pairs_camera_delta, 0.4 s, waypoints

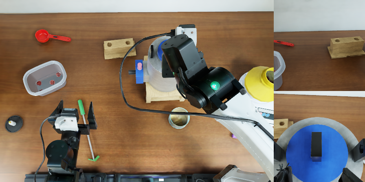R 111 -107 655, -3 -48 88, 100 -5 1, 36. L -198 46 747, 3 -89 46, 100 2 -2, 95. Camera 898, -1 -35 -94

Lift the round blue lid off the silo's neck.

R: position x=-4 y=-22 z=+44 rotation rx=-0.2 ry=+0.2 rz=+0.1 grip=+1 | L: position x=+0 y=+0 z=+0
